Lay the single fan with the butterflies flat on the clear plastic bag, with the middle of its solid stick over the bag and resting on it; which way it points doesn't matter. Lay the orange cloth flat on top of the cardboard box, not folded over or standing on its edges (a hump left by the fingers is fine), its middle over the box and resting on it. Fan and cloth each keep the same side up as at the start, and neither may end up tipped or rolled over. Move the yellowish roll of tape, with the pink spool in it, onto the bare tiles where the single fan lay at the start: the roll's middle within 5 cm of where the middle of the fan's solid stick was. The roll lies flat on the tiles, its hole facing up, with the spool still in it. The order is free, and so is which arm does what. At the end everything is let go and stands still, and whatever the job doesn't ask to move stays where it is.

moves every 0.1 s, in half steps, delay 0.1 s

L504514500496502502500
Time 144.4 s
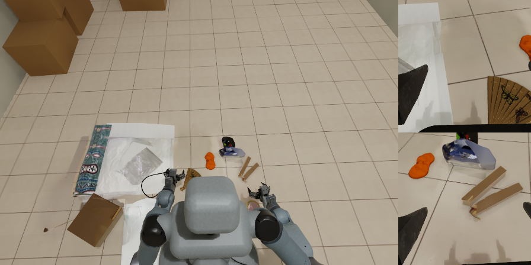C560 R586851353474557578595501530102e619757220 L454849381509555583599501489101e428796232

L510528499490504501500
L516550499482508503491
L522564499478510505491e471512549
L520556501482510505493e469510548
L520558501480510505490
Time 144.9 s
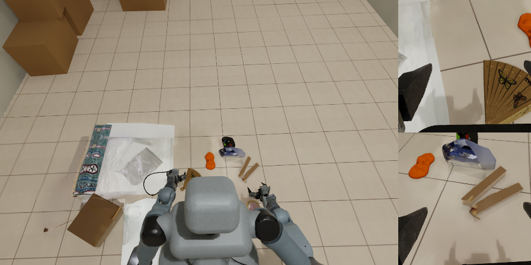C560 R586851353474557578595501530102e619757220 L457858380511565575599501484094e425798238

L522566499478510505492
L524566501478510505494
L520558499480510505492e419486586
L514546503484510505493
L512538503488510505495
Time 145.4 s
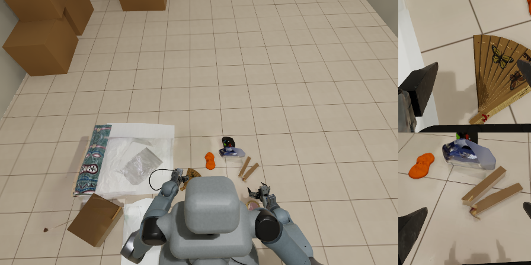C560 R586851353474557578595501530102e619757220 L462874380515579560597500475081e415799254

L512532501490506503500
L506528500492504504500
L504520500494504504500e474488541
L504516500494504502500e474486539
L504514502496504502500
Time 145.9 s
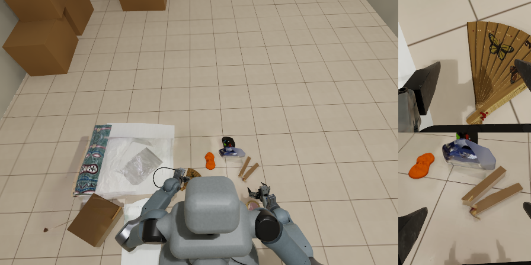C560 R586851353474557578595501530102e619757220 L464881379516584552596500471078e406796267

L504514502496502502500
L504516500494502502500e484490533
L506514500e478484539
L498506504
hold
